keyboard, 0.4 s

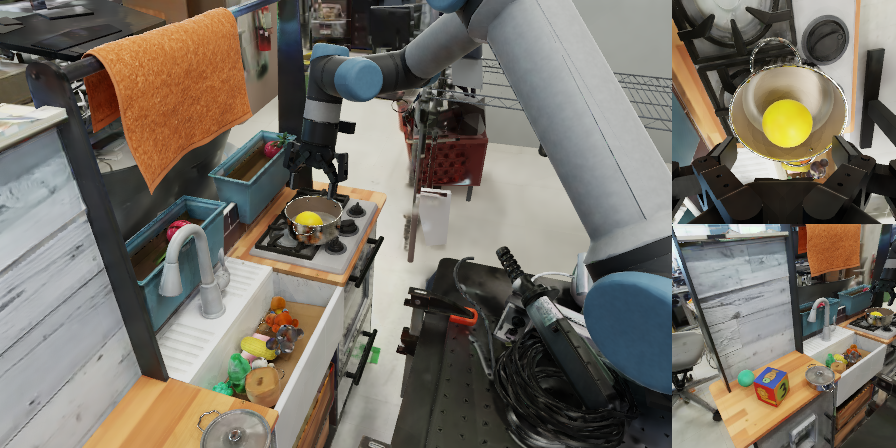R -52 528 919, -14 95 -27, 88 0 -47, 85. Camera 664, 0 56 83, 100 0 0

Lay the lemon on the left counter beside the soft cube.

-
